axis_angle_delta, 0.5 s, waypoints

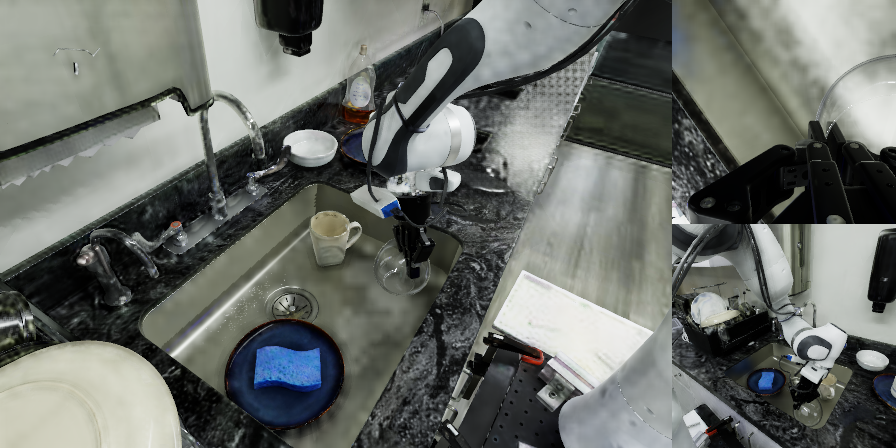R 386 -93 115, -34 21 -92, 75 -53 -40, 8. Camera 204 447 693, 43 -62 -65, -79 -61 5

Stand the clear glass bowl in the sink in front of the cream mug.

position: -0.1 0.3 -2.3; rotation: 0.25 -0.97 -0.08 1.2; gripper: 0.0
